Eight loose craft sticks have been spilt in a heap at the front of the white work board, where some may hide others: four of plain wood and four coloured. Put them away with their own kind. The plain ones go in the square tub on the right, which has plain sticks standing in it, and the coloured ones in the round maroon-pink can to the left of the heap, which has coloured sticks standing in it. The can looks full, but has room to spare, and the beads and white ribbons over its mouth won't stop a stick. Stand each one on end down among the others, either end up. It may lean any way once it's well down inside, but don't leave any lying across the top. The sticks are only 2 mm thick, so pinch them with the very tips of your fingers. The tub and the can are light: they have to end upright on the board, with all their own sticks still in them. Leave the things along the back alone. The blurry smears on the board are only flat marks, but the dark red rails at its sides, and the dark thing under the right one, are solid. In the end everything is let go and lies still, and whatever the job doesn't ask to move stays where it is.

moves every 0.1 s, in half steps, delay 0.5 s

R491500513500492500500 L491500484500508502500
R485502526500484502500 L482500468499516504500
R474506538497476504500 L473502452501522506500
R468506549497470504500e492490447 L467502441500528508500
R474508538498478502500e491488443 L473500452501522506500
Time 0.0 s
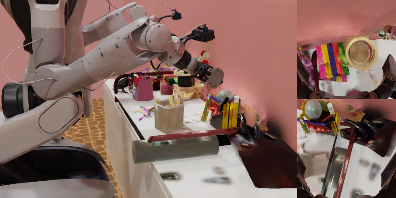C517 R545562508572556540548502412127e431560495 L539558656580560506508498400126e414546648

R475510536495478503500 L472500456503522505500
R468508549497470504500 L464502442501528506500
R475506536498476502500e502482449 L472504454501522506500
R477506536498478502500e506478440 L474506454503522507500
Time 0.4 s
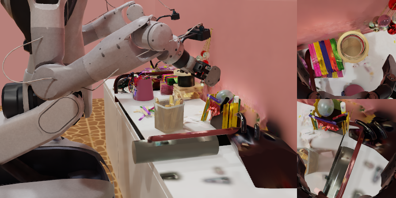C517 R540562515564557551561502420127e431559491 L535558646578563494493498400126e412546649

R467512546495470503500 L466510443503528507500
R472510539497476504500 L474508456501522504500
R476506538498478502500e517478456 L473516458503522507500e496490522
R470504549496470501500e527470446 L470522447505530507500e499488528
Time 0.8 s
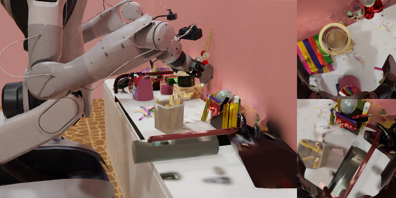C517 R535562524553559561575502433127e431556481 L529559635572566480475498403126e410545651

R475508534495476503500 L477516461505522505500
R477506536498476502500 L479520463503522505500
R470504547496470501500 L473528452503530507500
R477504536496478501500e529474467 L478526465503520505500
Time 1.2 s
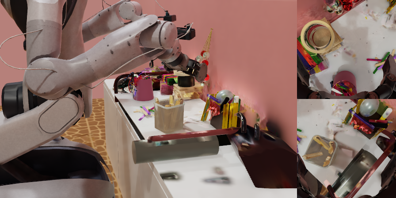C517 R529563532540560569586502449127e433552473 L523561625564570468457498410126e409544653

R479502537498478500500e532470463 L480530466505520505500e504490519
R469508545496470501500 L474540456505528507500e510488520
R476504538498478502500 L478534465505522505500
R479502535498478500500 L480536468505522505500
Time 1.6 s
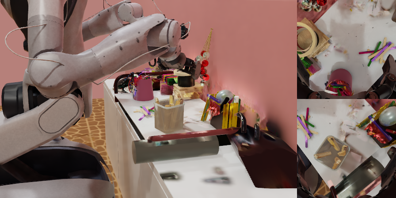C517 R524564540526562574594502465127e438549468 L518565616556573460443499418126e409543656

R471504543496472499500e545476490 L477544459505528505500
R479504537496478499500e543474486 L482538468503522505500
R491502515498490500500 L480538466506522503500
R499500504 L477546459507526503500
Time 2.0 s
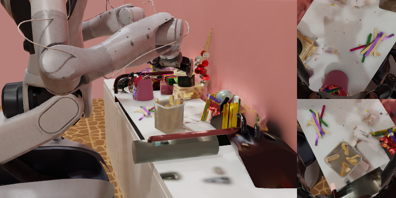C517 R519565547514563576598502480127e445544464 L514571609546576454431499428126e410541658

L481538464503522505500
Re509484485 L482536466504522503500e521492508
Re510480482 L480538466506524503500e525490509
L477540469507522503500
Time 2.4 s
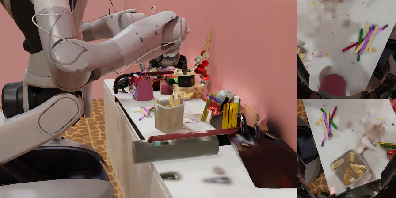C517 R515565553503565576600501495127e451541463 L509581601534579449417500444126e413541658

L491524484504512501500
L491518482502510500500
Re509480483 L491518484504510501500e522486514
Re510478482 L489518482502510502500e525482519
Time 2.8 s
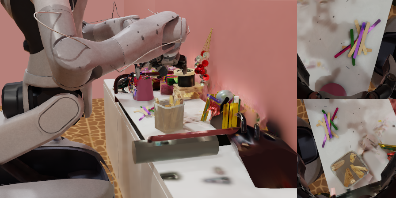C517 R515565553503565576600501495127e451540462 L505588594524581447410499457126e416541657

L493518493504510501500
L494514491504508501500
L496510491502506500500
Re509482485 L496510491502506500500e518486512
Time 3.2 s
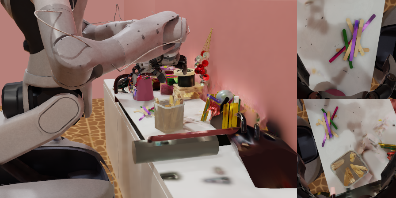C517 R515565554503564577600501495127e452539461 L503592589519582447406499465126e419540658

Re509478483 L495512493502506500500e521482516
L495512495504506501500
L496508497
hold
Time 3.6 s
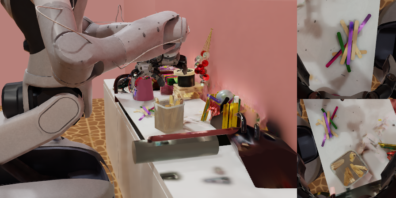C517 R515565554503565576600501495127e453537459 L501595587516584448405499470126e422538659

Le507492507
Le507492507
hold
hold
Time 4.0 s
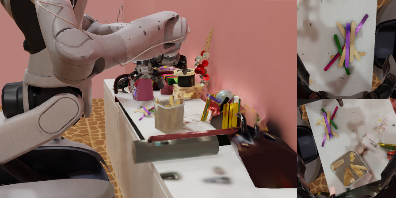C517 R515565554503565576600501495127e454535457 L500597586514584448404499473126e425536661

hold
R500500500500500500473 L495514515504502503467
R500500500500500500473 L488528528509502504467
R500500500500500500460 L489534537518500503460
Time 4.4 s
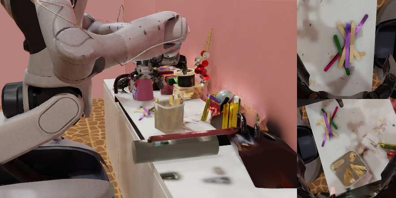C517 R515565554503565576600501495127e454535457 L501597586514584448404499474126e425535661

R500500500500500500462 L488530532520502504460e512486512
R500500500500500500474e508486491 L489524524515502505460e518482514
R500500500500500500491e508482489 L493518523514502503476
L495510513508500502490
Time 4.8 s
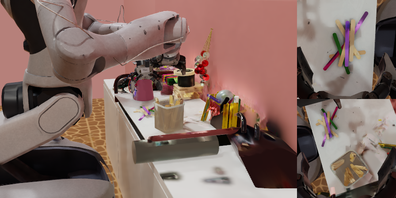C517 R515565554503565576600501495097e454534457 L499600590512587452403499474092e426535662

R498500502500500500474 L498510510508500502467
R500500500500500500474 L498510512510500502469
R500500500500500500485 L496510509510502502481
L497508507510502502500e518488503
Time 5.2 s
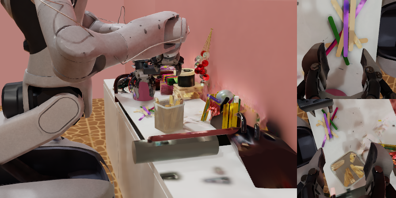C517 R515565553503565576600501495066e454534456 L497605594509592461403499475048e427533663

Re508484489 L497508507510500502500e520488504
Re508482489 L498508512512502502500
L498508510507502503500
R500500502500500500486
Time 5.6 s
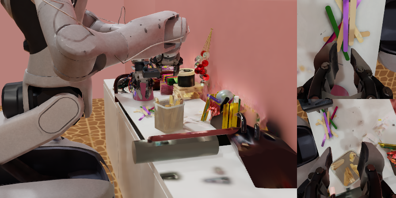C517 R515565554503565576600501495041e455533456 L497607597508594467403499475016e428533663

R500500500500500500486
R500500500500500500492
hold
hold
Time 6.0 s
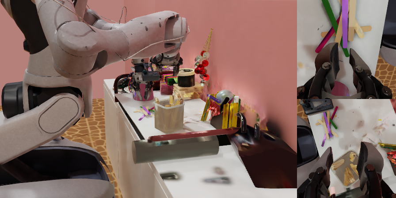C517 R515565553503565576600501495041e455531455 L496608599506596473403499476015e431531663

hold
hold
R500500500500500500494
R500500500500500500494
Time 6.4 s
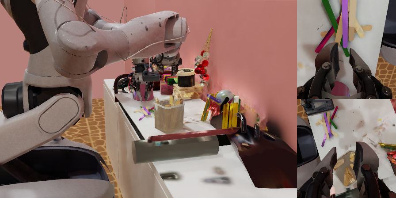C517 R515565554503565576600501495027e456531455 L496608599506596474403499476015e431531663

hold
hold
hold
hold
hold
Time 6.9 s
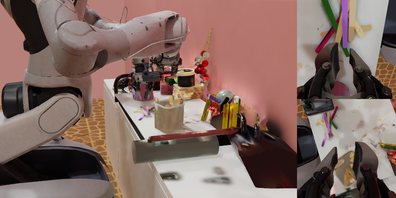C517 R515565554503565576600501495022e456531454 L496608599506596474403499476015e431531663

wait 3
L500508498
L501516496
L498522498
L496524499
L496522499
L496518499
L496512499
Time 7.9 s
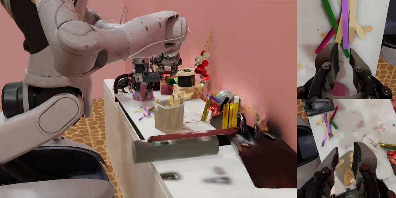C517 R515565554503565576600501495022e456531454 L497610599506596473403499476015e431532663

L496510501
L498506500
L498504502
L498502500500500500495e505492507
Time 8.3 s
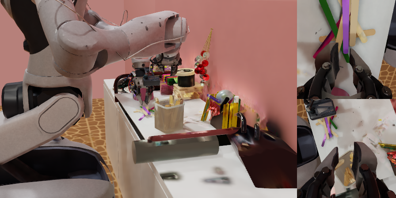C517 R515565554503565576600501495022e456531454 L497613598506596473403499476015e431532661

L498502502500500500495e505492507
L499502504502500498495
L500502502500500498495
L498500500500500500495
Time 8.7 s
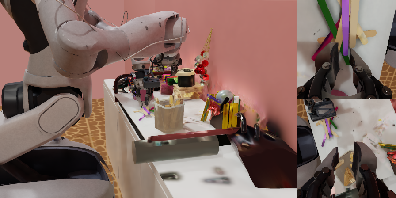C517 R515565554503565576600501495022e456531454 L496614598506596473403499476015e432533661

L500500502500500500495
hold
hold
hold
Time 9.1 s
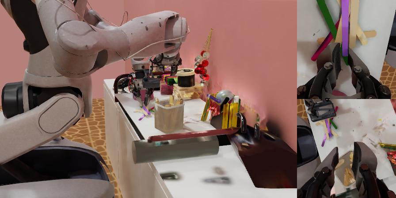C517 R515565554503565576600501495022e456531454 L496615598506596474403500476006e432532661

hold
L500492500500500500507
L500484500
L502470500
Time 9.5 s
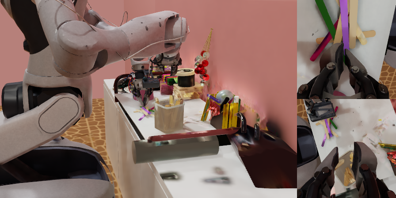C517 R515565554503565576600501495022e456531454 L496615598506596473403499476000e432532662

L502460500
L504458499
L502462498
L502478500
L502492500
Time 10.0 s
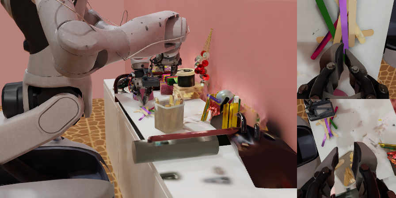C517 R515565554503565576600501495022e456531454 L496612598506596474403499476000e432531663

hold
hold
L500506500500496500515
L498512502500494500515
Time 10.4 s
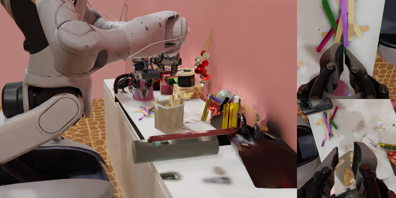C517 R515565554503565576600501495022e456531454 L496605598506596473403500476000e432530664

L494516501500496500510
L494516501500496502500
L494518501500494502500
L494514501
L494508499
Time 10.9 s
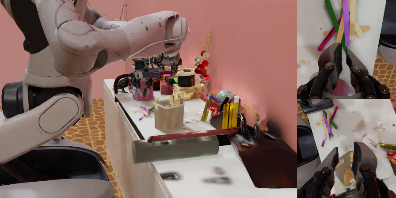C517 R515565554503565576600501495022e456531454 L496606598507596474404500474013e432530664

L498504498
hold
hold
hold
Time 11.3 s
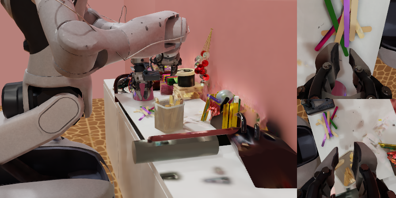C517 R515565554503565576600501495022e456531454 L495608599508596474404499470014e431531664

hold
L498510498
L498518498
L496522497
L496518497
L498516498
L498510498
L498510500
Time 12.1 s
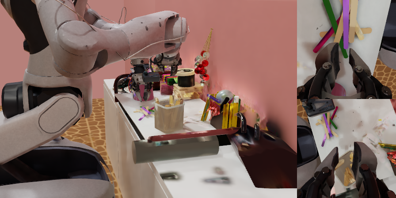C517 R515565554503565576600501495022e456531454 L495610599508596474405500470014e431531663

L500512500
L498512500
L498508500
L498504500
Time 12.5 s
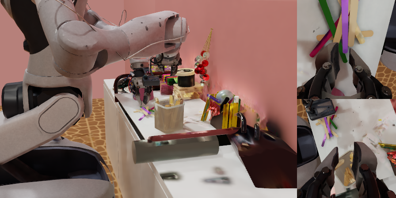C517 R515565554503565576600501495022e456531454 L495613598507596474405499470014e431532662

hold
hold
hold
hold
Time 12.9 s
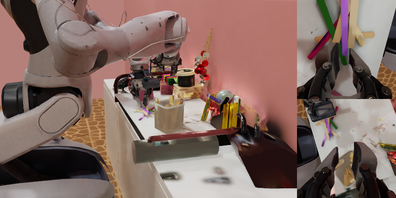C517 R515565554503565576600501495022e456531454 L495615598507596474405499470014e431532662

L500502500
hold
L500502500500500500495
L500502500500500500495
L500500500500500500495
L500500500500500500495
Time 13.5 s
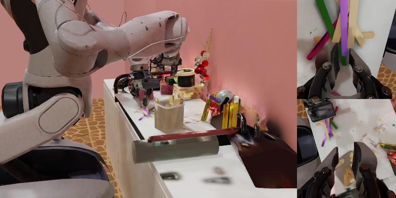C517 R515565554503565576600501495022e456531454 L495615598507596474404499470014e431533662

L500500500500500500495
L500500500500500500495
L500500500500500500495
L500500500500500500495
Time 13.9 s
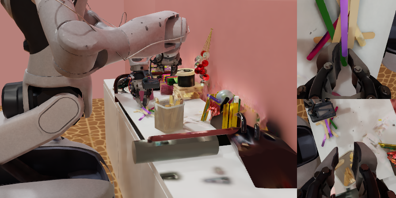C517 R515565554503565576600501495022e456531454 L495616598507596474404499470008e431533662

L500492500500500500507
L500484500
L502470500
L506460501
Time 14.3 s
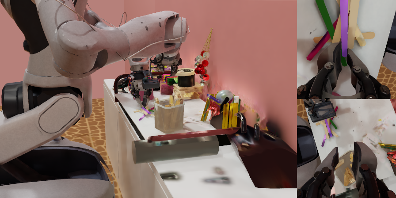C517 R515565554503565576600501495022e456531454 L495616598507596474404499470007e431533662

L508456502
L506458501
L506474501
L506488501
L504496503
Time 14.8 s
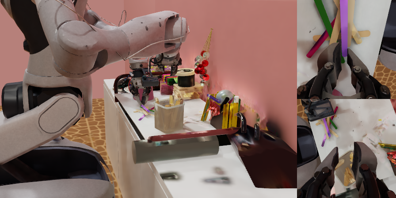C517 R515565554503565576600501495022e456531454 L494611598506596474404498471007e430532663

L504498503
L504498503
L504498503
L504498503
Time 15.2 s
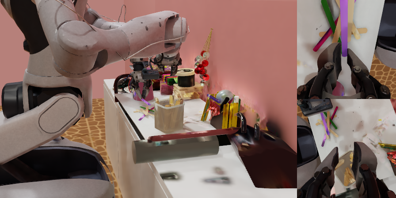C517 R515565554503565576600501495022e456531454 L495606598507596474404499471007e431531664

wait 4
R500500500496498501500 L502480511508504502500
R500500500492496500500 L502460523514510503500
R502500500490494500500 L505442527516514503500
R500502500487494502500 L504438533518514503500
R500500500486494499500 L508436532520516502500e544444523
R500500500486492499500 L505438536520516502500e546434525
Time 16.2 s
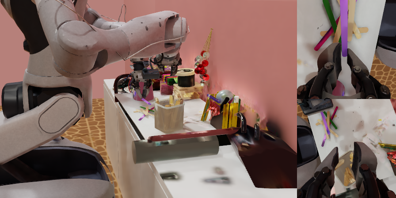C517 R515565553502566575600501496022e457530455 L495603600505597477404499472007e432529665

R500498502484490499500 L508438544522518500500
R500500500482492500500e535482511 L506440544522516500500
R500498500480490500500e540476512 L506444544521516498500
R503500496476488497500 L508446554525518499500
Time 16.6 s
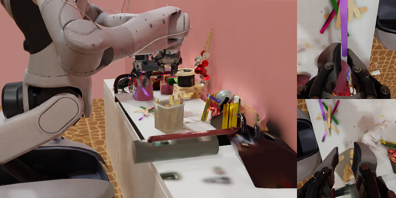C517 R515566553500572569600501499022e460530457 L495593605500599488402498480007e437523667

R502498500480490496500 L505456550522516500500e532408514
R500500502478490498500 L508460554525520497500
R500500498472486497500e550464524 L507462560531522498500
R502498500471484494500e554456525 L505466558533522498500e526412493
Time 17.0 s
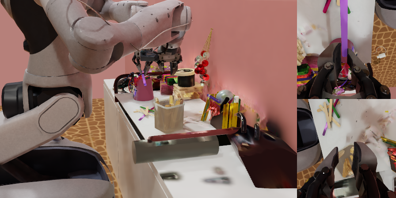C517 R515566553495580559600502506022e466528460 L496580614499600503400499492007e445509672

R505498495467484494500 L507470556531524496500
R489516512476488495500 L503478547531524496500
R479532524482492497500 L502482543532524494500e520438479
R464546530490494500500e516494521 L502486531528522493500
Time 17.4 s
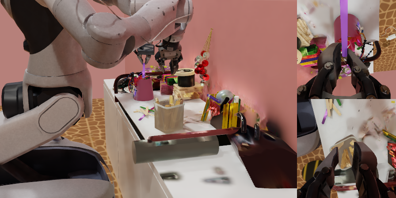C517 R515565553492590542599501515022e475524465 L497571627501597523400500507007e451490674

R465548534e509498514 L501490525522516494500
R461552531 L499494518519516496500
R471536523 L500496512513510498500e514464478
R469540523 L499494514515512495500e515466474
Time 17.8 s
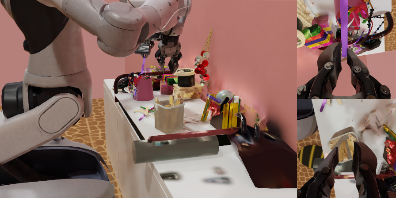C517 R513569555493596528598501521022e481520470 L498566635509591541402500521007e455479672

R470550527e509498516 L504490521524518490500
R470548521e512488511 L499496514519516496500
R482544511 L498496512520516494500e519472465
R483548515 L503492517525522488500e524460448
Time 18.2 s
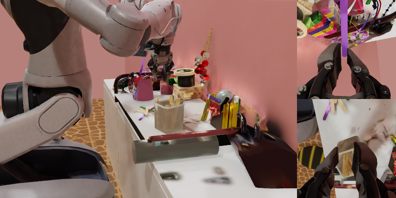C517 R507577562493596527597501522022e483521473 L498565639517585550405500531007e458472668

R477552514 L500492518529524487500
R480548510 L499492518529522487500
R486540508e502504513 L497494514527524485500e531470414
R487536506e504502511 L501492515528526483500e530472398
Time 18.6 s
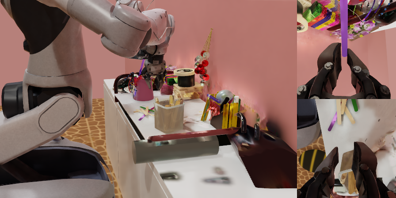C517 R503586567494596527597500522022e484523476 L499563642528575560409502541007e461467662

R494528501 L501492516527524485500
R494524501 L501492516526524483500
R491524502 L501494516526524481500e517508361
R491524502 L501492516526524483500e509522359
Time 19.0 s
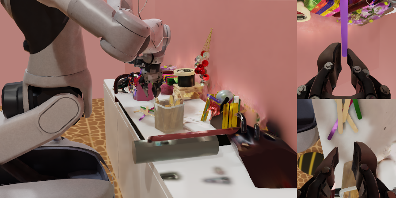C517 R499596570493596527597501522022e483525479 L500561645548557567418503557007e467461646

R494516501 L504492511516516489500
R494514499 L499498506507506497500
R494514501
R494516501 Le496500477
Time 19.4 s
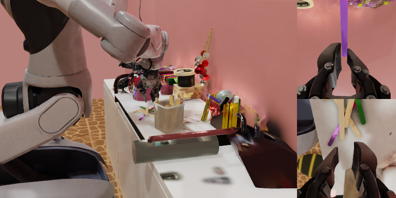C517 R498600571493596527597501523022e483526480 L500560647564540566427503568007e471460629

R496510499 Le497498475
R496510499
R494514501
R494512499
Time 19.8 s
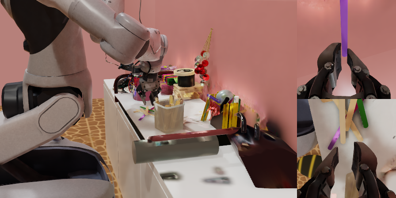C517 R498603571493596527597501523022e483527481 L500558648570532564432502573007e471462615

R496508497
R498504498
R496502497
R496502497
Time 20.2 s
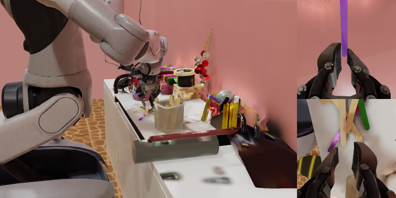C517 R497605572493596527597501523022e483528482 L500559648570532564432501574007e471462613

R496502497
hold
hold
hold
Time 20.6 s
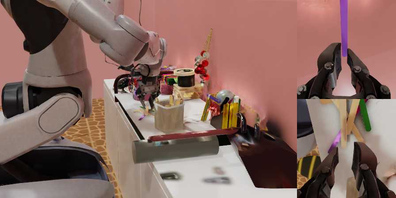C517 R497605572493596527597501522022e483529482 L500559648570532564432501574007e471462613

hold
R498510502 L502514500
R497518504 L502528500502498500500
R497524504 L500550500
R500524502 L500562500
R500522500 L500568500
R500518500 L500566498
